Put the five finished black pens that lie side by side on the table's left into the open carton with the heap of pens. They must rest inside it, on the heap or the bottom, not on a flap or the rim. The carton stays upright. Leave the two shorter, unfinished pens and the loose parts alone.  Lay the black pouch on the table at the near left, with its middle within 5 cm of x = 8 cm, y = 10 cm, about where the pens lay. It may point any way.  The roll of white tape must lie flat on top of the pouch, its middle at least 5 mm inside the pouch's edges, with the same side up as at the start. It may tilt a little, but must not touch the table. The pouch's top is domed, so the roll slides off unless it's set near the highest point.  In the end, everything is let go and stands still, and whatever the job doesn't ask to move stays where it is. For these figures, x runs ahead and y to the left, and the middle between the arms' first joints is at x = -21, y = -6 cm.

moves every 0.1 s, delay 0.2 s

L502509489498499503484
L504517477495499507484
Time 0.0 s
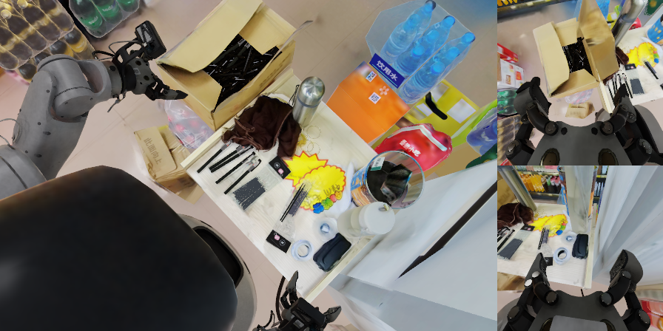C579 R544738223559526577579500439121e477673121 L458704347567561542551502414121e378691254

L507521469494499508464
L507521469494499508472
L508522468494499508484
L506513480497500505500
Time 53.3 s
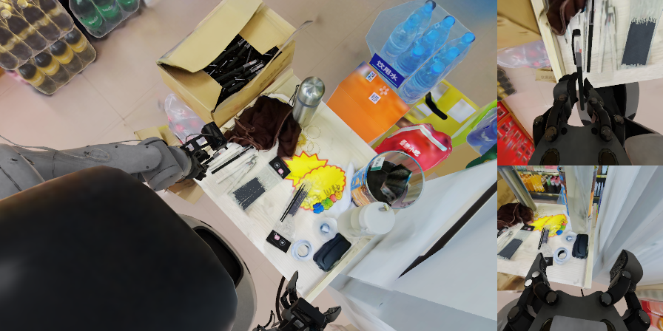C579 R544738223559526577579500439121e477673121 L466752302526595520561500421008e370683282

L479486531500500500494
L481491533
L488494521
L490496522500501500494
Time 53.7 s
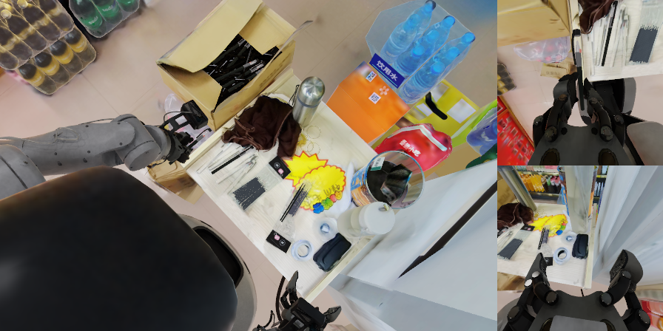C579 R544738223559526577579500439121e477673121 L457744314527594519563498422007e362676284

L489495528499504500494
L485493539501503500494
L490496524
L499497524501501500494
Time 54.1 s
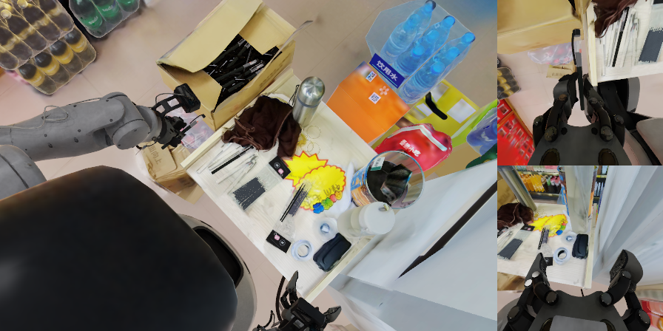C579 R544738223559526577579500439121e477673121 L453742323528594517559497419007e360672287

L507497529499503500494
L508494540500503500494
L515495536501504500494
L522497532501504500494
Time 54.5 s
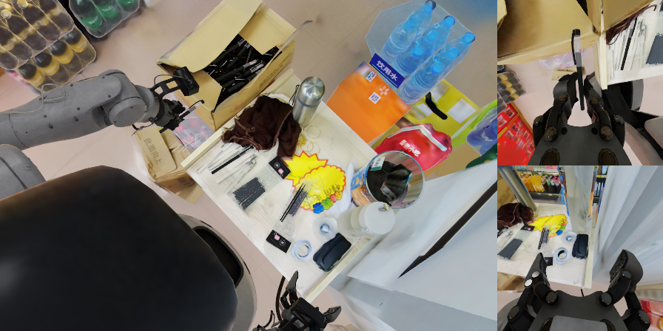C579 R544738223559526577579500439121e477673121 L454741334529595515556496417007e363672292

L526497528500504499494
L516497518
L517498517500502500494
L523500520499504500494
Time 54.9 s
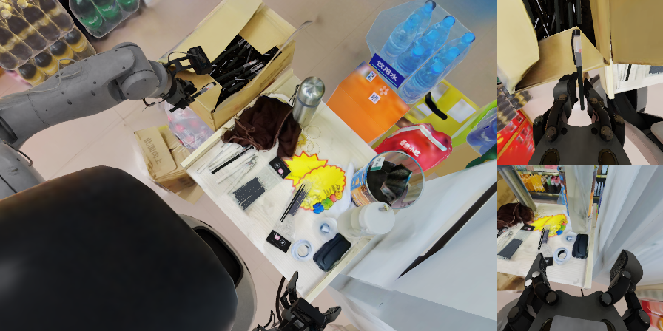C579 R544738223559526577579500439121e477673121 L461740345531594515552497414007e372675301

L528498526500503499494
L517498516
L518498516500502500494
L523500521499504501494e527498519
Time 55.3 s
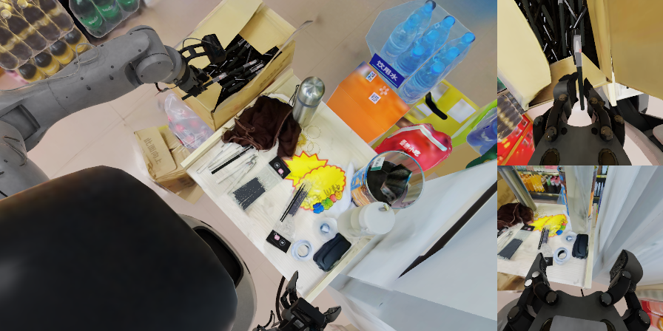C579 R544738223559526577579500439121e477673121 L470739353531594513548496412007e381677306

L528498527500504500494e532496521
L517497518
L517498516500502499494
L523500521499504500494
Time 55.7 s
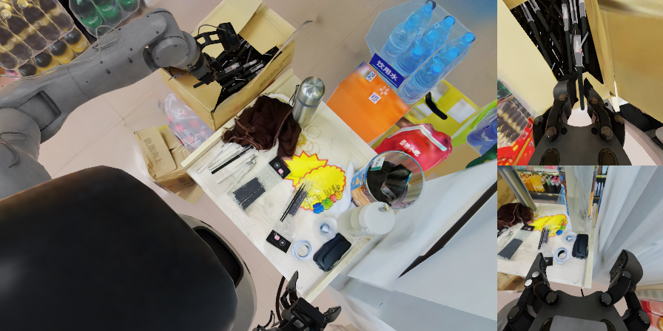C579 R544738223559526577579500439121e477673121 L478739361532594511543496410007e391677312

L528498526500503500494
L518497516
L512510508500501500494
L511521505e516499503
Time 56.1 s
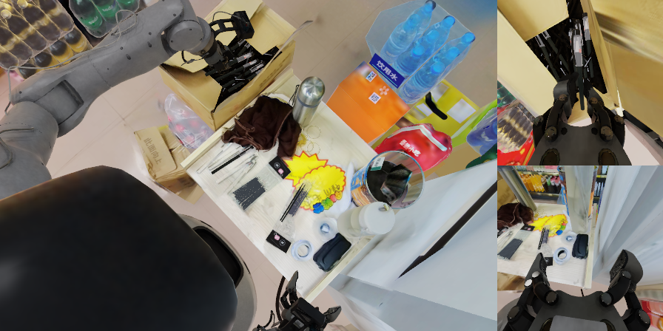C579 R544738223559526577579500439121e477673121 L486739368532594509539495408007e401676316

L511521503499501500494e516499503
L509516503
L506510503
L504509500
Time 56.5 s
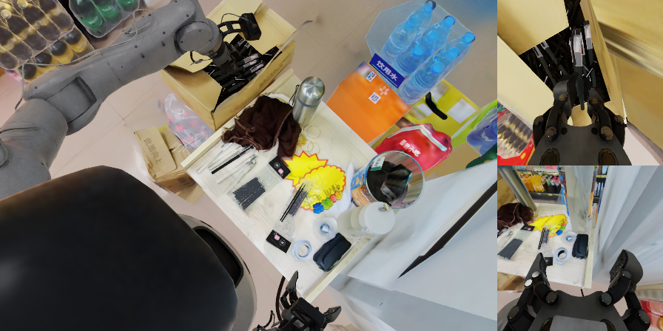C579 R544738223559526577579500439121e477673121 L490747370533594508538494408007e406676317

L503508500
L502509498
L502507499
L502506499
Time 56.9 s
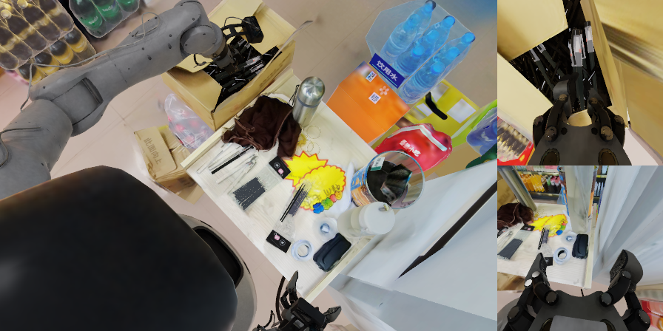C579 R544738223559526577579500439121e477673121 L491750370533594508538494408007e409677317

L502506499
L502506499
L501505499
L501503500
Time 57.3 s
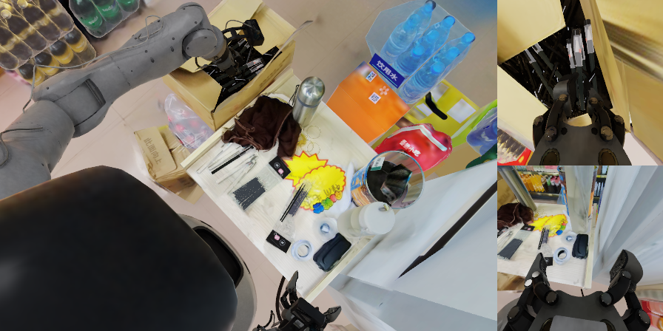C579 R544738223559526577579500439121e477673121 L491753370533594508538494408007e410678316

hold
hold
hold
hold
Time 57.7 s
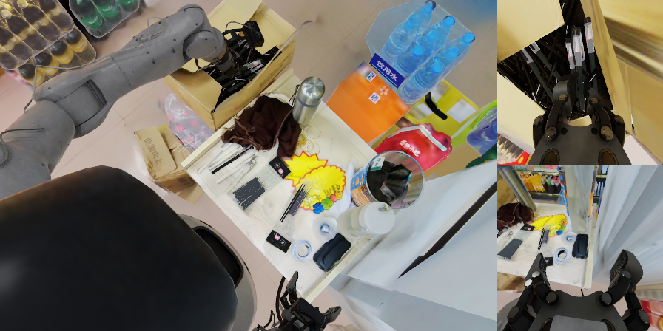C579 R544738223559526577579500439121e477673121 L491754370533594508538494408007e410678316

L501500500500501500514
L501500500500501500511
L500500500500500500508
hold
hold
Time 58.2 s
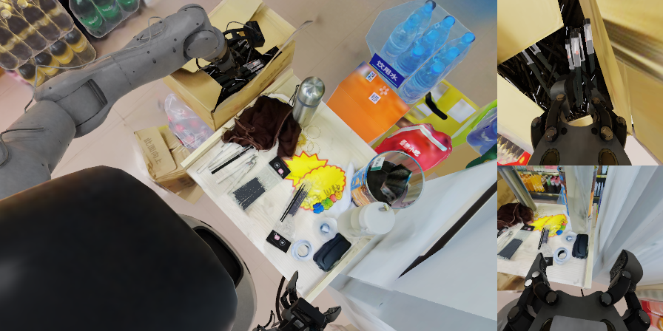C579 R544738223559526577579500439121e477673121 L491754370533594507537494407017e410678316

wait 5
L498486501
L495472503
L483466494
L472467482502499500500
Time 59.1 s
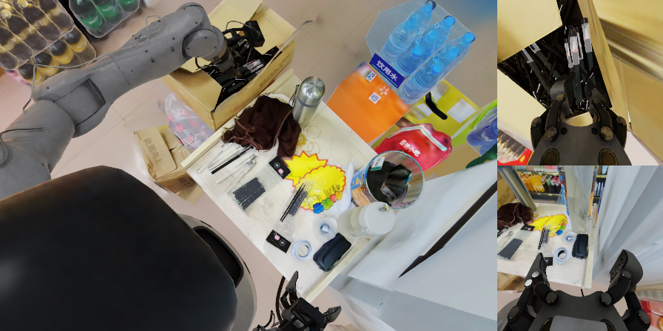C579 R544738223559526577579500439121e477673121 L490749370532594507537494407017e406677316

L468483475502498500500
L472495475502497499500
L472501474502497499500
L482500484
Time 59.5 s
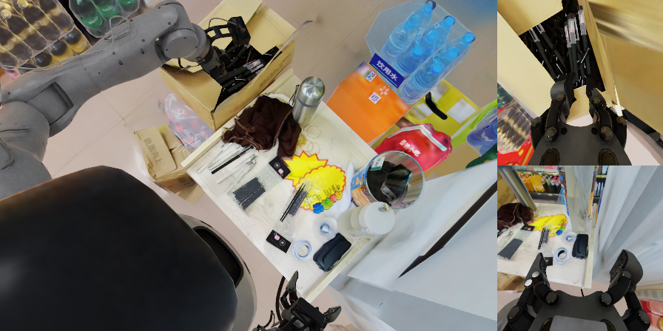C579 R544738223559526577579500439121e477673121 L480740361533594511541496409017e391675314

L482502483501499500500
L478500479502497499500
L472502474501497500500
L482502484
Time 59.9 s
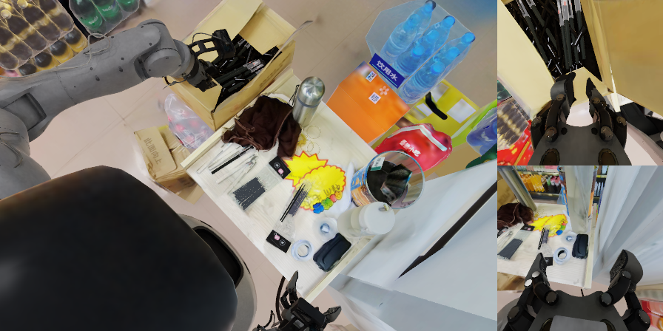C579 R544738223559526577579500439121e477673121 L472740353534593514544498410017e379673309

L483502484501498500500
L479500479502497499500
L473502472502497500500
L483502483
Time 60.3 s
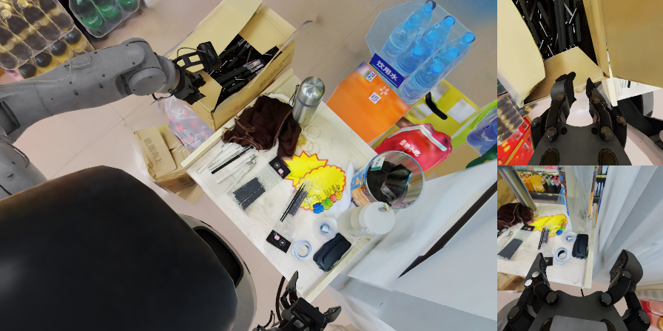C579 R544738223559526577579500439121e477673121 L464740345534592517547499412017e369669305

L489504479501499500500
L490504474502498499500
L488506464501498499500e484499478
L492503478e490501484
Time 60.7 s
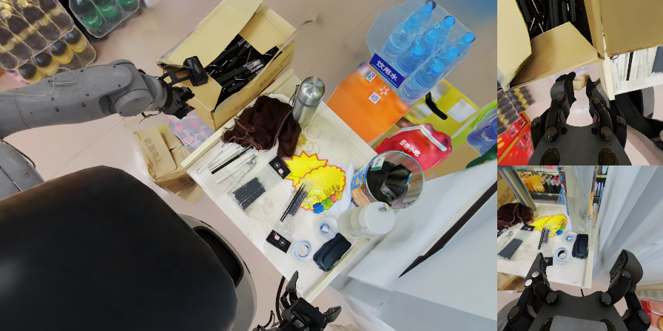C579 R544738223559526577579500439121e477673121 L458742335534592521550501413017e362666300

L502505478
L510506475
L514509464
L509505478
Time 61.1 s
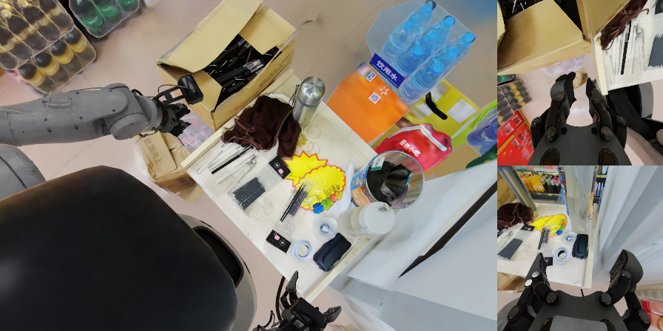C579 R544738223559526577579500439121e477673121 L458744325534591523552502414017e360667294

L512505480
L518507477
L523509468
L515505480
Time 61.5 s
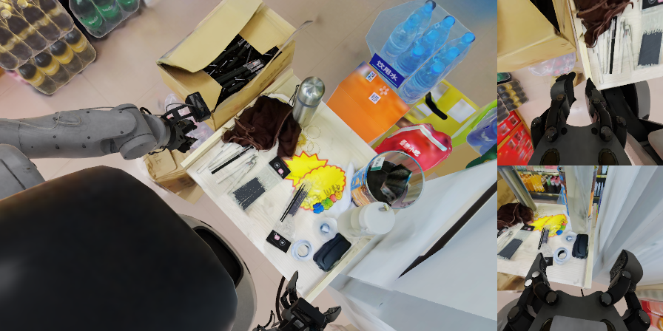C579 R544738223559526577579500439121e477673121 L463747315534591523552502414017e363672292

L515506482
L519510480
L524512473e522525485
L515508483e515516489
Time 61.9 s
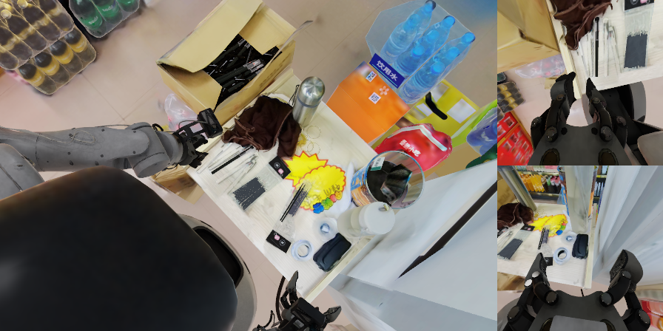C579 R544738223559526577579500439121e477673121 L470750307535591522551502414017e368680289

L515512494498499502500
L518517502499499504500
L521516502499500503500
L517513502
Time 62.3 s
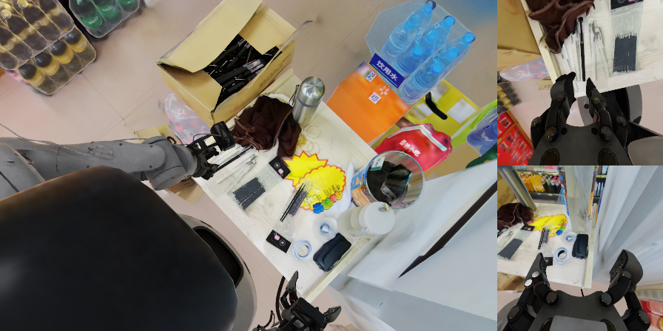C579 R544738223559526577579500439121e477673121 L477755303532592521552502415017e376686286

L511509502499500501500
L508508503
L506507505499500502500
L505506505
